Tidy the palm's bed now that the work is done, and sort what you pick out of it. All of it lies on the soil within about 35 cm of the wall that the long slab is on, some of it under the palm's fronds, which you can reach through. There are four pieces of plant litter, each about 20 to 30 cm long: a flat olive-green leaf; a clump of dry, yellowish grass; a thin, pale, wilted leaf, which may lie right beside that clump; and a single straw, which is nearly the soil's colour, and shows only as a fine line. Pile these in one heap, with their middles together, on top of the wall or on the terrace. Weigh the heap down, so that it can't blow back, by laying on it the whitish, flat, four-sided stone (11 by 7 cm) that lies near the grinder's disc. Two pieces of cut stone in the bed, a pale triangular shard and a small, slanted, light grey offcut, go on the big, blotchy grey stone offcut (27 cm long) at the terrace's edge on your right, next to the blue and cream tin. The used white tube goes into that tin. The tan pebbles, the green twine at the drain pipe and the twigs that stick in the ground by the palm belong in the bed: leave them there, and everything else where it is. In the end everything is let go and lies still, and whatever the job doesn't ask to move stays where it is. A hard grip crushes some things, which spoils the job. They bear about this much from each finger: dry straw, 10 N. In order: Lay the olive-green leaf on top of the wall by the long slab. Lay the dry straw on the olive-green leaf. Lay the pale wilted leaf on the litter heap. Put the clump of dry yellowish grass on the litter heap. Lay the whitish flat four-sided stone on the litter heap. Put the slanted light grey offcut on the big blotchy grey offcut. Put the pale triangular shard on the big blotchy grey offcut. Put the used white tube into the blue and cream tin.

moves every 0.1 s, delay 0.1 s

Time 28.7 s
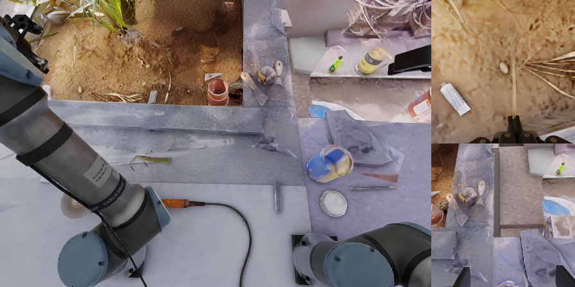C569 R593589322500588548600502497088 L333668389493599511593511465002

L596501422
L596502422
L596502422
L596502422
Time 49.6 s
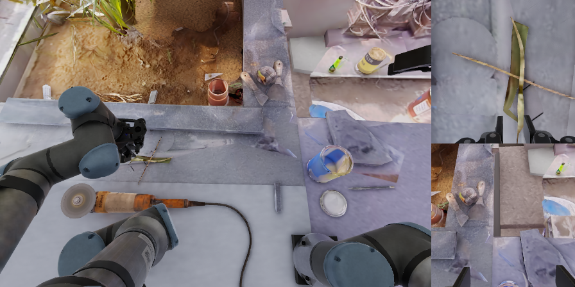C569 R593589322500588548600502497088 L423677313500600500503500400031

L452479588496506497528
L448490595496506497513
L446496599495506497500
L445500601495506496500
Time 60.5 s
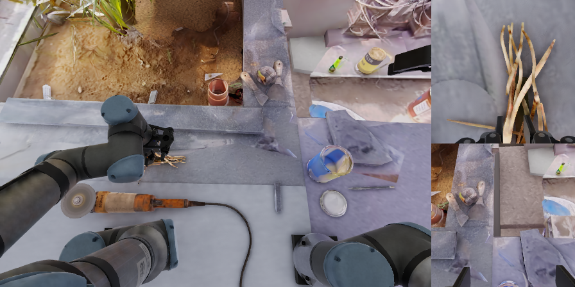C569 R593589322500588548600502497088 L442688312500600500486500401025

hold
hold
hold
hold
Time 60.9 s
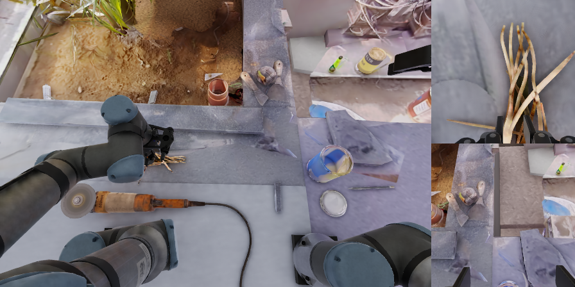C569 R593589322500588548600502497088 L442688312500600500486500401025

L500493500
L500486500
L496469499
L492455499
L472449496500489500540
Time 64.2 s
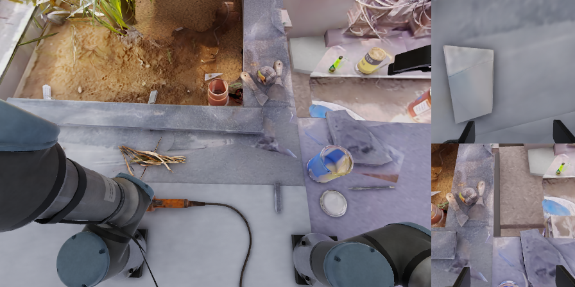C569 R593589322500588548600502497088 L351678299500600500596500473082

L496501505
L492502509
L483504519500499500500
L474506527500498500500
L469510534500497500500
L465514537500497500500
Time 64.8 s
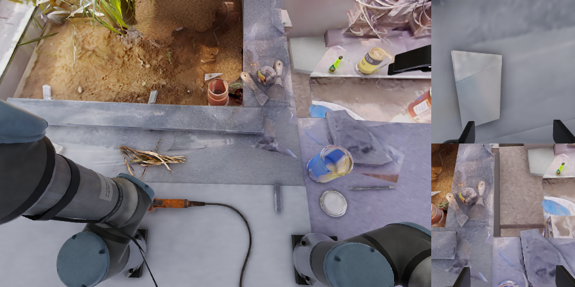C569 R593589322500588548600502497088 L348679303500600500597500474082

L472522531
L479530523
L487533515
L492534508
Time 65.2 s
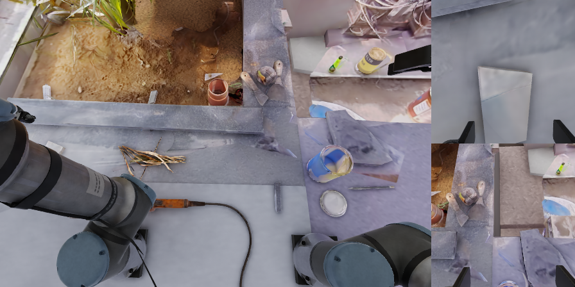C569 R593589322500588548600502497088 L342683310500600500597500476082

L496529505
L498524502
L500519501
L500515501
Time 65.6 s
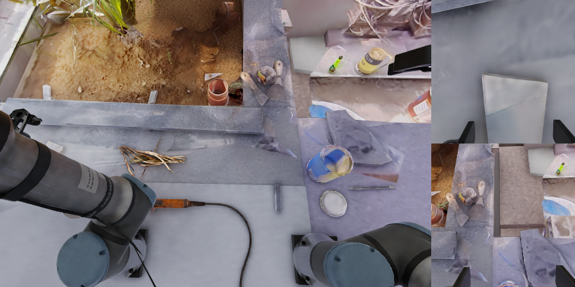C569 R593589322500588548600502497088 L340691312500600500597500476082

L500510501
L500506501
L500503501
hold
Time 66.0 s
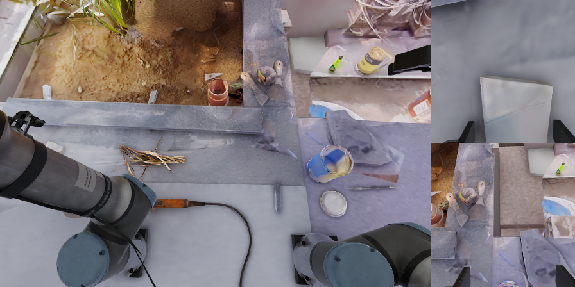C569 R593589322500588548600502497088 L339694312500600500597500476082

hold
hold
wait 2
L500499500500500500460
L500499500500500500460
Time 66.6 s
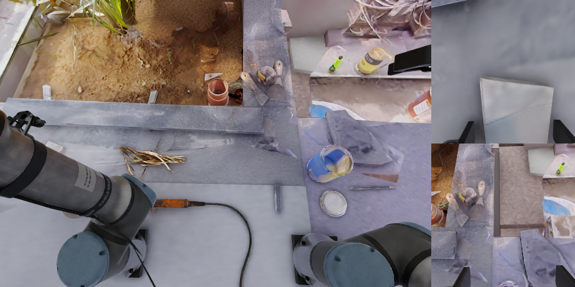C569 R593589322500588548600502497088 L340694312500600500597500476082

L500499500500500500460
hold
L500499500500500500460
L500499500500500500460
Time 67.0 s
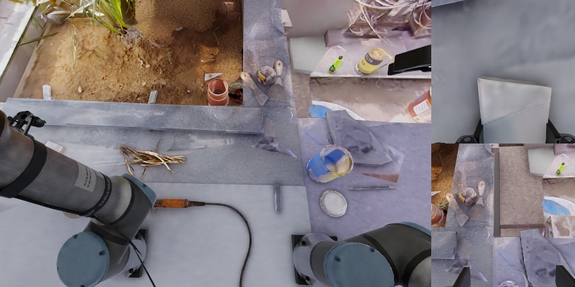C569 R593589322500588548600502497088 L340695312500600500597500476062

L500499500500500500460
L499499500500500501460
L499493500
L499487500
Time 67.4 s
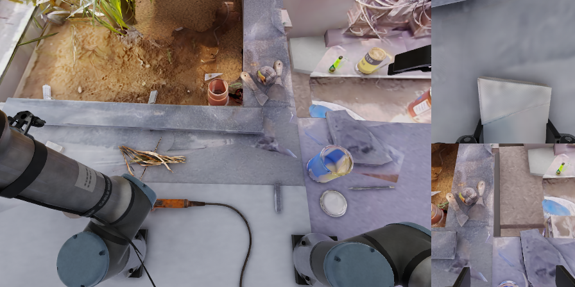C569 R593589322500588548600502497088 L340694312500600500597500476062

L501472500
L504459499
L520445499
L536436498
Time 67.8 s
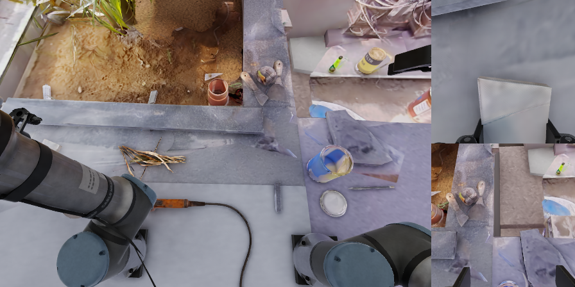C569 R593589322500588548600502497088 L340690312500600500597500476062

L562444498
L582454497
L599471496
L608484496
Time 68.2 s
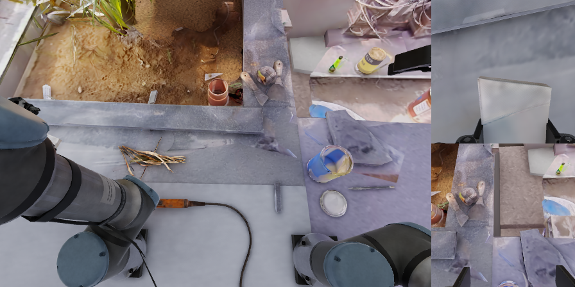C569 R593589322500588548600502497088 L353674312499600500597501476062

L613493495
L616498495
L617500494
L617501494
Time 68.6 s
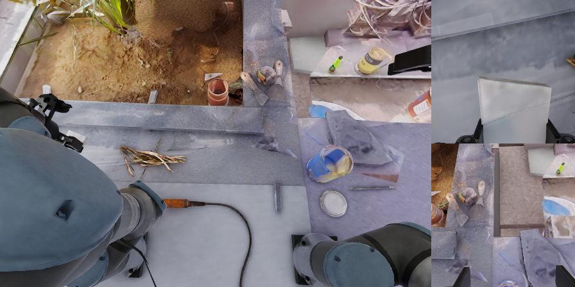C569 R593589322500588548600502497088 L379671312499600500597501476062

L617502494
L616503494
L613508494
L610514493
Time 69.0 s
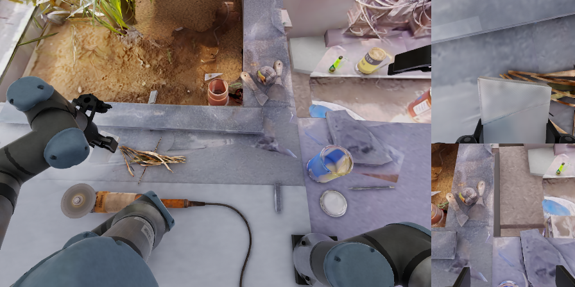C569 R593589322500588548600502497088 L408671311499600500597501476061

L588527494
L567538495
L543542496
L525542496
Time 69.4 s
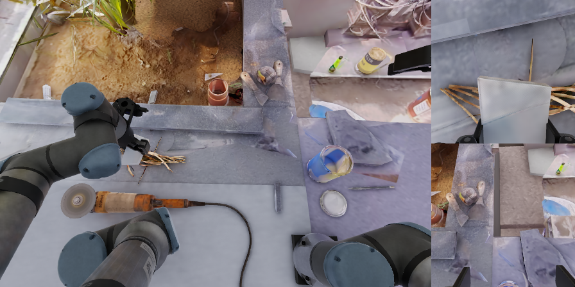C569 R593589322500588548600502497088 L428675311499600500597501476061

L513536497
L506530498
L503523498
L501518498
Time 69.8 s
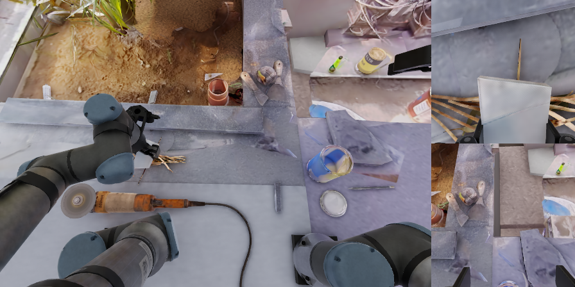C569 R593589322500588548600502497088 L434684310499600500597501476061

L501512498
L501508498
L501505499
L500503499
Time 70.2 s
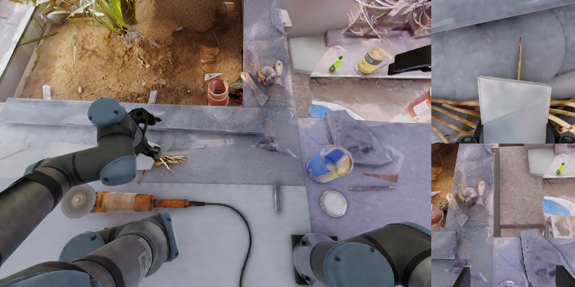C569 R593589322500588548600502497088 L435688310499600500597501476061

L500503499
L500502499
hold
hold
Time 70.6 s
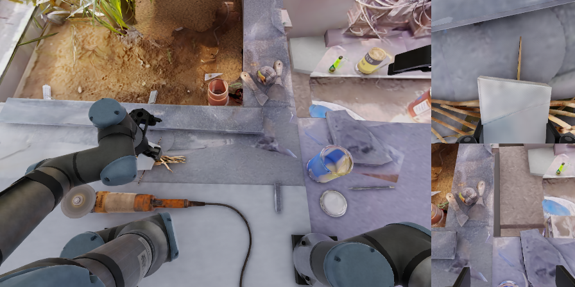C569 R593589322500588548600502497088 L435689310500600500597500476061

hold
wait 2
L500499500500500500518
L500499500500500500518
L500499500500500500518
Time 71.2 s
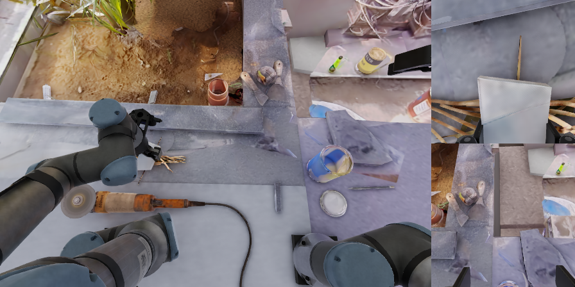C569 R593589322500588548600502497088 L435689310500600500597500476061

L500499500501500500518
L500499501501500500516
hold
hold
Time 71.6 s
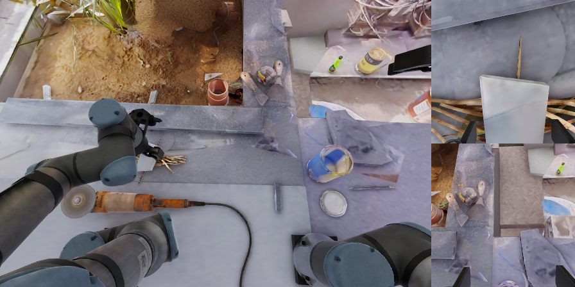C569 R593589322500588548600502497088 L435688310500600500597500476079

hold
hold
R506500498500502500500 L500494499
R512500496500504500500 L500487499
R527500491500508500500 L499470503
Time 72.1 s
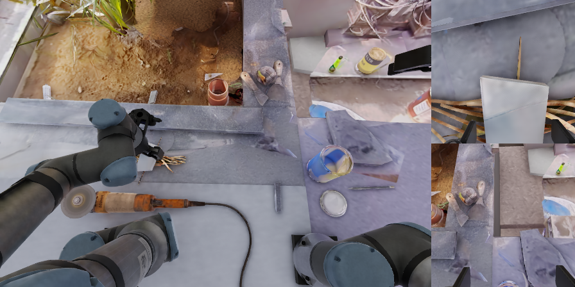C569 R593589322500588548600502497088 L435688310500600501597501476079

R540500486500511500500 L498455508
R551500482500515500500 L495447532499499499466
R558501478500517500500 L491444553498497499466
R562501475500519500500 L488457578497496499466
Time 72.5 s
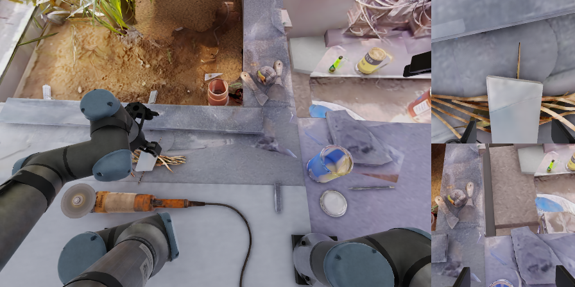C569 R602589319504587548599502488088 L434679313500600500597500476079

R564501472500520500500 L485471596496495499490
R564501469500521500500 L483484609496495499480
R563500467500523500500 L482493616496495500495
R561500464500524500500 L482498619496495500500
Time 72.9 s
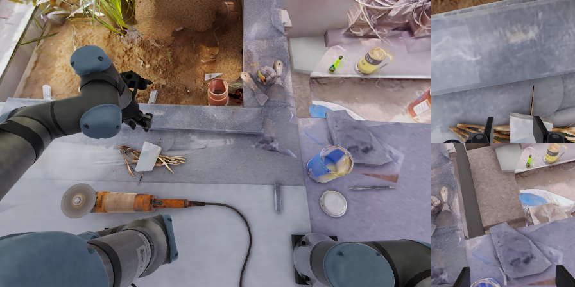C569 R617589313512587547596502472088 L431670334501600498598499480045

R560500461500525500500 L481500621496495500500
R558500457500525500500 L481502621495495500500
R556500455500524500500 L481503621495495499500
R554500452500523500500 L482516614495495499500
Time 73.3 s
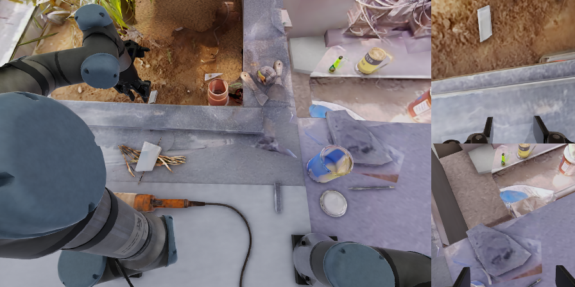C569 R632589304521587544588502453088 L426670363501600494599498484046

R553500450500522500500 L484528607495495499500
R549500451500520500500 L488548584497496499500
R546500452500518500500 L491564564498497500500
R538500459500515500500 L495571540
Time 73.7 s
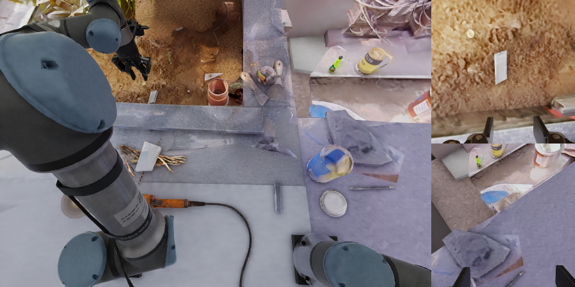C569 R645589292529587539578502438088 L422675388502600491599497488046

R531500466500512500500 L498573522
R523500475500509500500 L500563510
R516500482500507500500 L500553503
R510499489500504500500 L501540499
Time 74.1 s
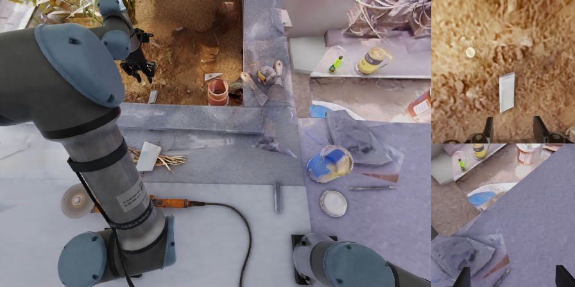C569 R653589284533588535571502429088 L421692396502600491599497489046

R506499494 L501529498
R503499497 L501519498
R502499498 L501512498
L500507499
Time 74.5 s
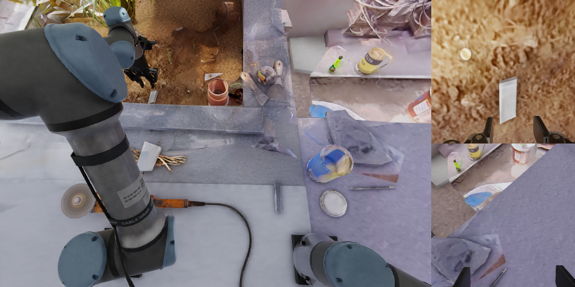C569 R655589282534588534569502428088 L421699396502600491599497489046

L500505499
L500503499
hold
hold
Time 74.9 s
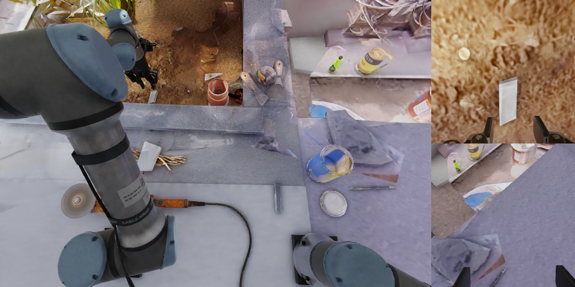C569 R655589281534588534569502427088 L421701396502600491599497489046

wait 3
L500505500502500499500
L499511499504500499500
L498524499508499498500
L496536498512499497500
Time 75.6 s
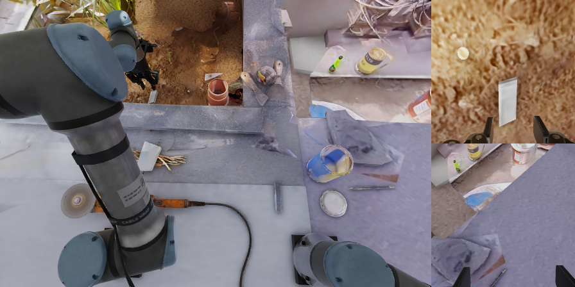C569 R655589281534587534569502428088 L421702395503600492599497489046

L497541498510499497500
L498542498508499498500
L499535499505499499500
L500528499503500499500
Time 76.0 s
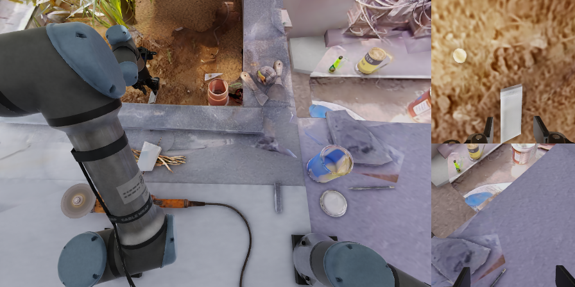C569 R655589282534587535569502428088 L420711395505600500599495490046

L500521500
L500516500
L500510500
L500506500
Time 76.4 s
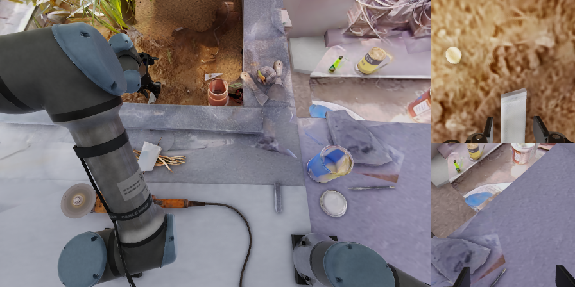C569 R655589282534587535569502428088 L420716395505600501599495490046

L500503500
hold
hold
hold
